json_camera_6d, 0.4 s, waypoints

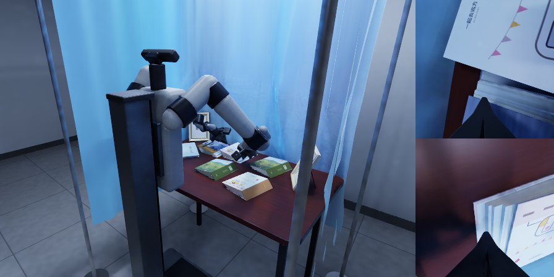R 208 112 1443, -14 62 77, -61 -67 42, 0. L 116 27 1606, 64 64 42, -41 75 -52, 0. Camera 626, 0 -94 -34
{"right": {"position": [0.208, 0.112, 1.443], "rotation": [-0.780, 0.414, -0.470, -0.611, -0.669, 0.424], "gripper": 0.000}, "left": {"position": [0.116, 0.027, 1.606], "rotation": [0.648, -0.167, -0.743, -0.406, 0.750, -0.523], "gripper": 0.000}}

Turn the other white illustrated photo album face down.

{"right": {"position": [0.192, 0.122, 1.449], "rotation": [-0.784, 0.407, -0.469, -0.603, -0.678, 0.420], "gripper": 0.000}, "left": {"position": [0.130, 0.052, 1.582], "rotation": [0.642, -0.186, -0.744, -0.408, 0.738, -0.537], "gripper": 0.000}}
